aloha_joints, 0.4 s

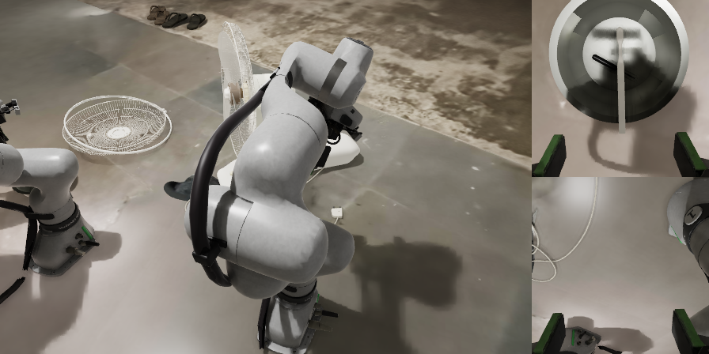R joints -9 -55 2 -148 17 80 50, 212 -346 373, -20 28 -94, -82 -57 0, 90. L joints 21 -45 46 -157 28 119 80, 149 708 221, 9 -6 -99, -58 -82 0, 90. Camera -518 -479 1008, 70 22 -68, 31 -95 0
[0.371, -0.793, 0.811, -2.735, 0.494, 2.069, 1.403, 0.99, -0.163, -0.953, 0.043, -2.583, 0.295, 1.395, 0.869, 0.99]

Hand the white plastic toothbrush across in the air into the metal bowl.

[0.383, -0.786, 0.806, -2.738, 0.502, 2.074, 1.403, 1.00, -0.163, -0.953, 0.043, -2.583, 0.295, 1.395, 0.869, 1.00]
